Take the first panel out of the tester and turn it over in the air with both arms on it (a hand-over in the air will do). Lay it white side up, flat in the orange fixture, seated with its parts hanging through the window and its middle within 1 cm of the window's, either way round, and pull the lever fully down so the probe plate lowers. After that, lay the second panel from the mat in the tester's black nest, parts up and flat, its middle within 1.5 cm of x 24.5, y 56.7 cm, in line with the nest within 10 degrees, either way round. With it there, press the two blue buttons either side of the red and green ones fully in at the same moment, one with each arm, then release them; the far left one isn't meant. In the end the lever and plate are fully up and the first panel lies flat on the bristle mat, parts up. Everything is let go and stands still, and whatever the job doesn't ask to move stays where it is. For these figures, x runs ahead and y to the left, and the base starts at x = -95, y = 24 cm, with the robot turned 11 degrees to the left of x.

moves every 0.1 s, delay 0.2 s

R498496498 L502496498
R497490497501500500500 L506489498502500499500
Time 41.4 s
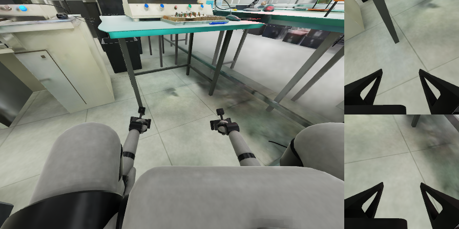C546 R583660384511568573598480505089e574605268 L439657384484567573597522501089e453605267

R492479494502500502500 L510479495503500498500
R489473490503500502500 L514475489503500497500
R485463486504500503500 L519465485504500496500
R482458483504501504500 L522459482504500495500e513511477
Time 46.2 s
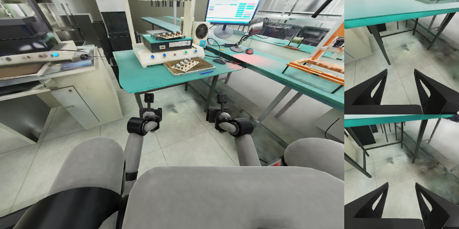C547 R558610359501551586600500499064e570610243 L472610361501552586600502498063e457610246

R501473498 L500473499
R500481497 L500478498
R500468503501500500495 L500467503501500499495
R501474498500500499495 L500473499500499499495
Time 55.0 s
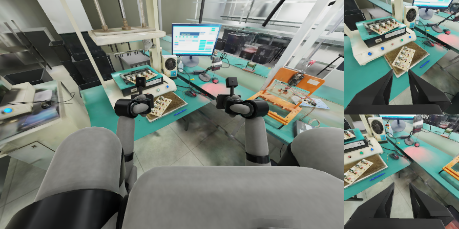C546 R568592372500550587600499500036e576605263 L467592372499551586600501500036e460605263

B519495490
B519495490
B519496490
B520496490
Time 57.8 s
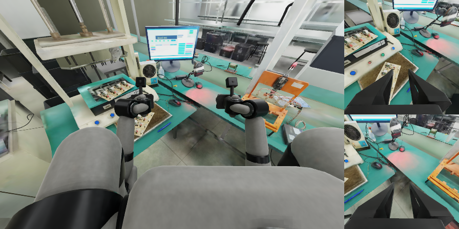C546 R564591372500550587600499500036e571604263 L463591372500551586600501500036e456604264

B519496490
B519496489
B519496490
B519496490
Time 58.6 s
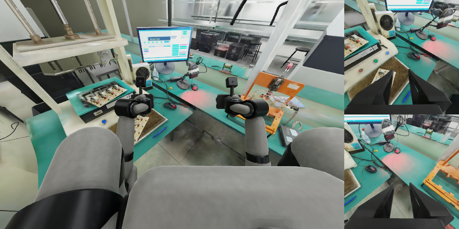C547 R567594368501550587600499500036e574607259 L466594369500551586600501500036e458607260

B519496490
B519496489
B519496489
B519496490
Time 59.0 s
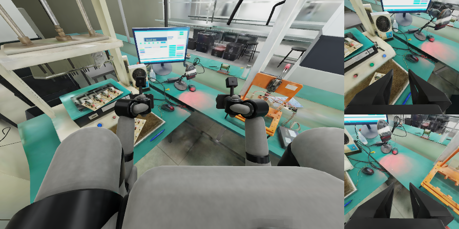C546 R570597368501550587600499499036e577610259 L469597369500551586600501500036e461610260

B520496490
B520496490
B520496490
B520496490
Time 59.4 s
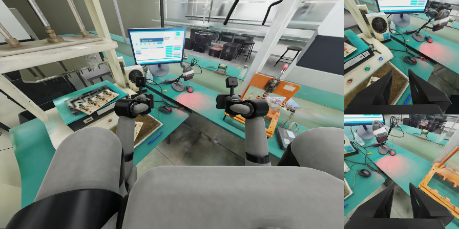C546 R565595371500550587600499500036e572608262 L464595371500551586600501500036e457608263

B514497493
B509498496
hold
hold
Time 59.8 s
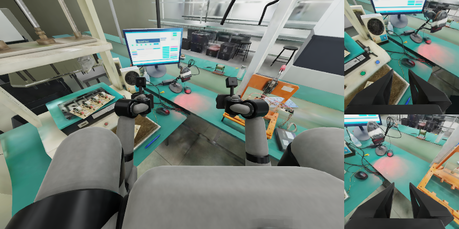C546 R562592369501550587600499500036e569605259 L462592369500551586600501500036e454605260

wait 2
L492500501499498500500
L484500501499496500500
L472500501499493500500
L465501502498492500500e512501505
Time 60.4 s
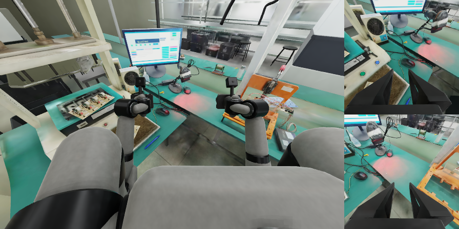C546 R562592369501550587600499500036e569605259 L461593369499551586600501501036e454605260

L466502502498492499500e514500507
L468500502499491499500
L465500502498491499500
L460501502498490500500
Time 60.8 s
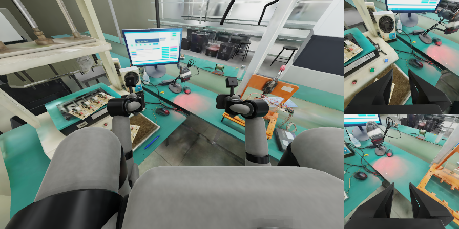C546 R562592369501550587600499500036e569605259 L447593369490553584599500512036e457606262

L475498502499494500500
L477499503499494500500e506497509
L469499503499492499500e507496512
L460500502498490499500
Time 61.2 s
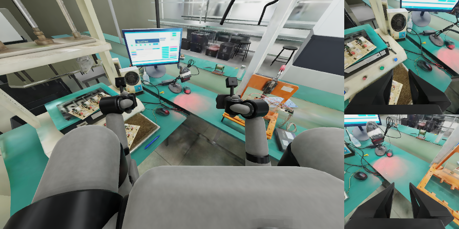C546 R562592369501550587600499500036e569605259 L436594369482555581598500522036e457605264

L477499502499494500500
L476498502499494500500
L469500502499492500500
L459499502499490500500
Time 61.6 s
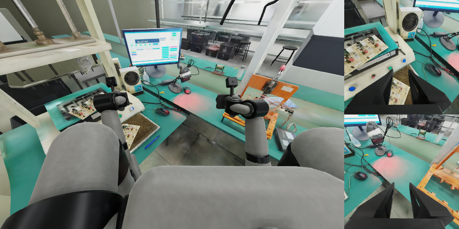C546 R562592369501550587600499500036e569605259 L423595370474557578595500532036e458603268

L475498502500494500500
L474496503500494500500e502493512
L468498503499492500500e502491515
L461498503499490500500
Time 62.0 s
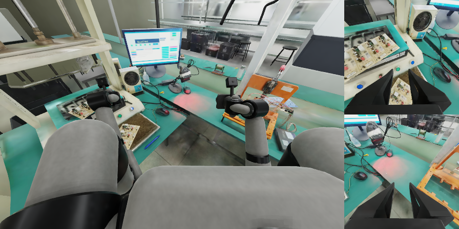C546 R562592369501550587600499500036e569605259 L412597370467560573591500541036e457602271

L476496503500494500500
L478496502500495501500
L477497502499494501500
L474498501499494501500
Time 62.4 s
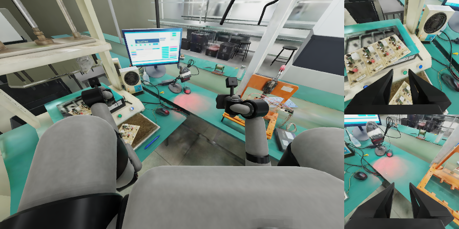C546 R562592369501550587600499500036e569605259 L401598371461561569587499550036e456598277

L479495501500495501500
L481495500500495501500e501493509
L485495500500496502500e503494508
L490495502
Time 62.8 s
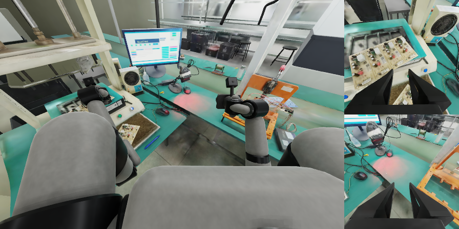C546 R562592369501550587600499500036e569605259 L393598371457563565583500556036e455596280

L492497503501498500500
L489498501
L489496501500497501500
L489495500
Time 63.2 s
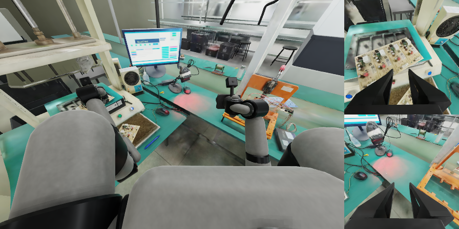C546 R562592369501550587600499500036e569605259 L390598371454563563581500558036e456594282

L491495500
L493495500
L495496500
L496495500
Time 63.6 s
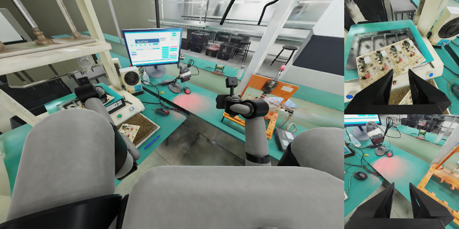C546 R562592369501550587600499500036e569605259 L388598372454563562580500560036e455593283

L496495499
L496495500
L496496500
L496495500
L496495500
L496495500
L496496500
L496495499
L497496499
L497497499
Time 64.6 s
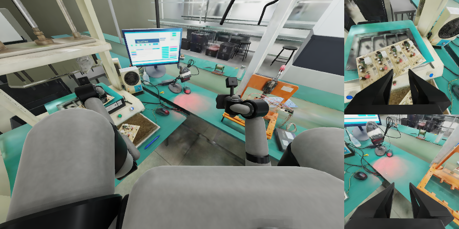C546 R562592369501550587600499500036e569605259 L388598372454563562580500560036e455593283

L497497499
L497497499
L497497499
L497497499
L497497499
L497497499
L497497499
L498497500
L499498500
hold
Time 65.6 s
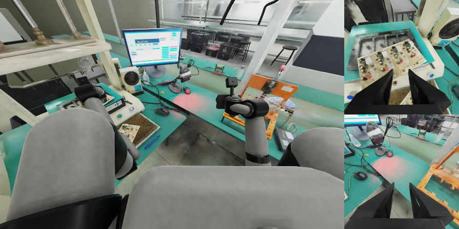C546 R562592369501550587600499500036e569605259 L387598372453563562580501560036e455593283

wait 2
L497501503
L494503506
L489508510499499501488
L487509512499499502488
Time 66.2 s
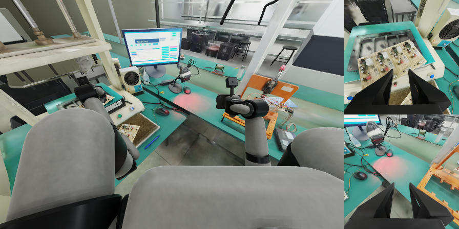C546 R562592369501550587600499500036e569605259 L386598372453562562580501560036e455593283

L490507510499499501493
L492505508
L493503507
L493504505
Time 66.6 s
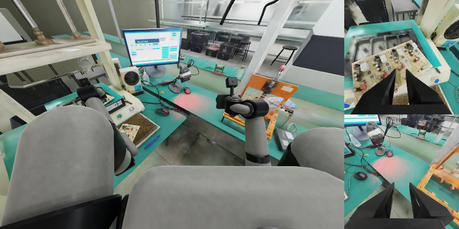C546 R562592368501550587600499500036e569605259 L383602376452563561580502560023e453591285

L495503503
L496503503
L496503503
L496504503e504497504
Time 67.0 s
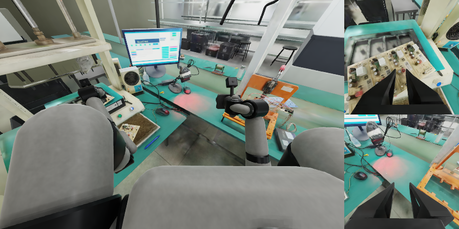C546 R562592368501550587600499500036e569605259 L381604379452562561580502561023e453589287

L496504502e504497504
L500503504
L503502504501501500476
L503501503501501500476
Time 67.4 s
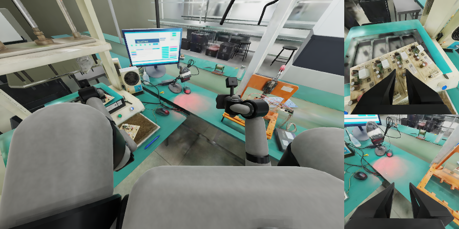C546 R562592368501550587600499500036e569605259 L377605379449562560578505562023e453588288

L503501502500501499488
L503501501500501499493
L503501501500501499493
L503501501500501499493
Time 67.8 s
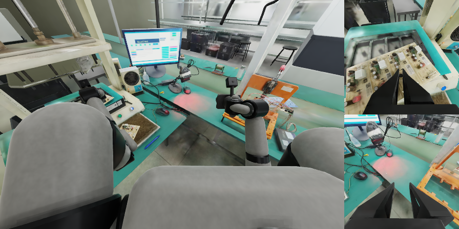C546 R562592368501550587600499500036e569605259 L378605380449561560578504562007e453588288

L503501501
L504502501
L504502501
L503501501
L502501501
L502502501
L502501501
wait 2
L502496499
L503493498
L513489493500503502493
L521484489502507505493
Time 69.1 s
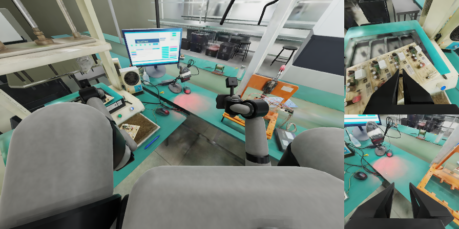C546 R562592368501550587600499500036e569605259 L378605379450562561579504561007e453589287

L530486487503510507493
L531493483502511507493
L527497484501510506493
L528496485502511507493
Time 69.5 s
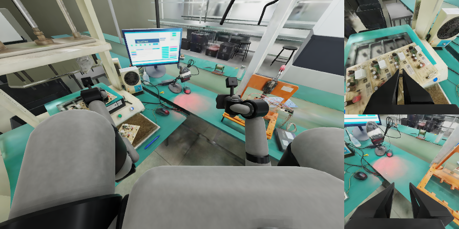C546 R562592368501550587600499500036e569605259 L387600376453556568584507553007e454595280

L531493486503512508493
L528492489503511507493
L526496493503512508493
L529495496504515510493
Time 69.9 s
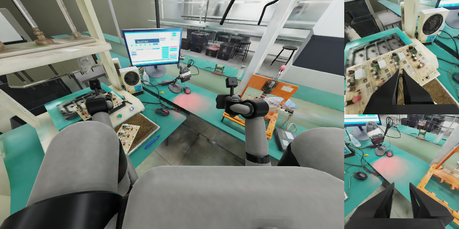C546 R562592368501550587600499500036e569605259 L399598370459550576591513540007e454603267

L532495500505517511493
L528499501504517512493
R499499499500499501500 L527500503504517511493
R497499499 L528498504505517511493
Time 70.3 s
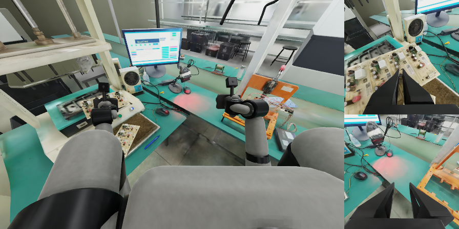C546 R562592368501550587600499500036e569605259 L409597369469541586595524523008e451606255

R494499498501496503500 L528498504505517511493
R490499496502494504500 L529497504505517511493
R490500495503493504500 L528497503505517512493e480488482
R488501494503493505500 L528498503504517512493e479487485
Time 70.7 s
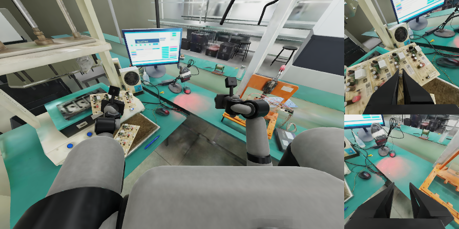C546 R560592368496549587600503503036e570605259 L419598371483533593594535505008e446606246

R489501494503493505500 L527500503504517511493
R488501494503492505500 L528501503504517510493
R488501494502492504500 L527501503504516511493
R486501494502491504500 L527500503504516512493
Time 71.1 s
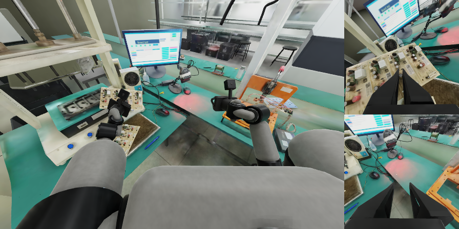C546 R554593367483544588599510514036e579603254 L430597373502524597586549486008e440603240

R484501494503491506500 L528499503504517511493
R485502493503491506500 L527498503505517511493
R485502493502491506500e515492490 L527497504505517511493
R485501493503491505500 L527495505506517511493
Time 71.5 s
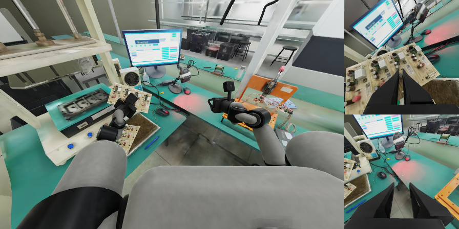C546 R549593365469537588595516526036e587600250 L443599373523521595571563469008e433599239

R485500494503491505500 L526494505506517511493
R485502493502491506500 L527494505506517511493
R486501494503491506496 L526495505505516512493
R486501494503492505500 L527494505506516512493
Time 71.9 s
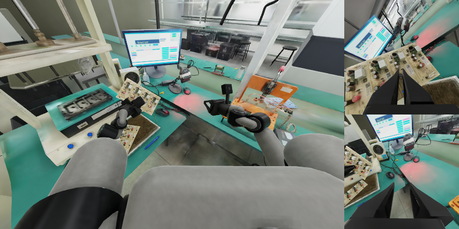C546 R542592363456530584589523539036e591598246 L454599375542519589553574459008e428595243

R487503495503492505500 L526493505506517511493
R486502494503492505500 L526493505506517511493
R485504493502491505500 L525494506506516511493
R486503494502492505500 L527493505506517510493
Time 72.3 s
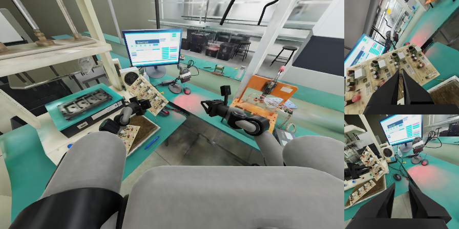C546 R538591361446523581583527548032e592597244 L463600375557521579533582454008e425592249

R490503496501494503500 L526492505506517510493
R493503496501496502500e509493500 L525491506506516511493
R496502498e510492501 L526491507506516510493
R498503498 L528491506506517510493
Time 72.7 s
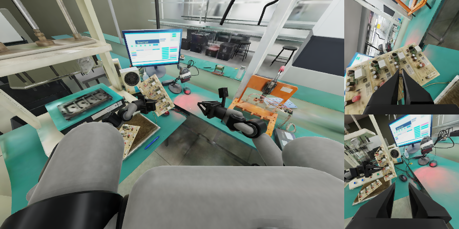C546 R533592359437517576576530557032e592597243 L474601376571527566509588454008e423587259

R499501499 L527491506507517510493
L528490506507517509493
L528490506506517509493
Re509492503 L529491506506517509493
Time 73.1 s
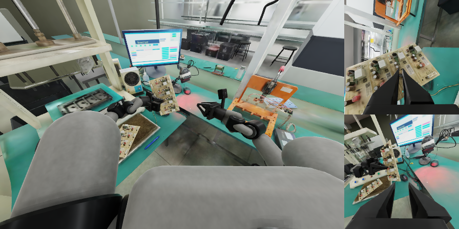C546 R532593359436516575575530559032e594596243 L484602377579535550485591460008e425582271

Re511491504 L528490506506516509493
L525490505506514507493
L520490504505511505493
L517492503503509504493
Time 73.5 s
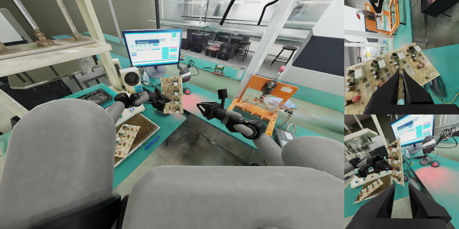C546 R532593359435515574575530559032e596594243 L495602379583545532463589473007e432576284

L515494502503508504493
Re508492503 L514493502503507503493
Re509491504 L512492502502506502493
L511493502502506502493
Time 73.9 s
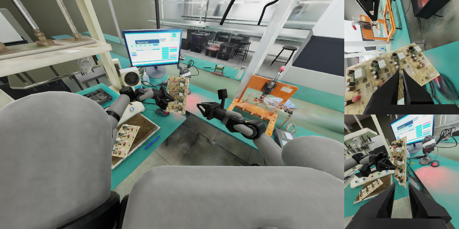C546 R532593359435515574575531559032e597593244 L500602379583550524453586481007e437572291

L508493501502504501493
L509492501502504501493
L508494501502504501493
Re508492503 L509492502502504501493
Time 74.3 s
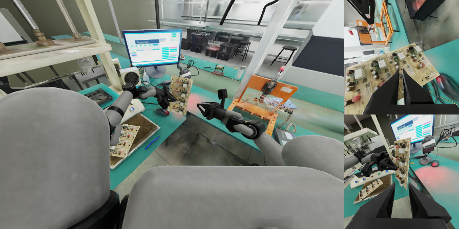C546 R532593359435516574575530559032e599591244 L503602379582553520449585485007e441570295

Re508492503 L507491502501503499493
L504492502
L503492501
L502492501
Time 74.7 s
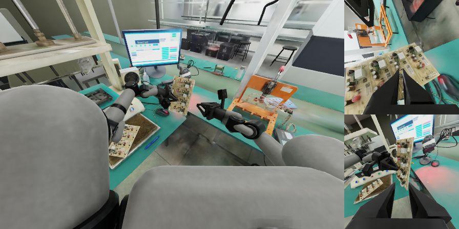C546 R532593358435516574575531559032e601590245 L505603379582555516446583488007e443568297

L501493501
L501493501
L501493501
L501493501
L501493501
L501493501
L501493501
L501493501
L501494501
L501495501
L500496501
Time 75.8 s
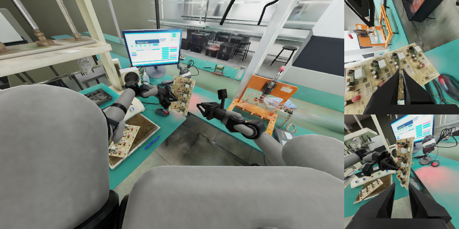C546 R532593358435516574575530559032e601590245 L505602379582555516446584488007e443568298

L500497501
L500498500
L501498500
hold
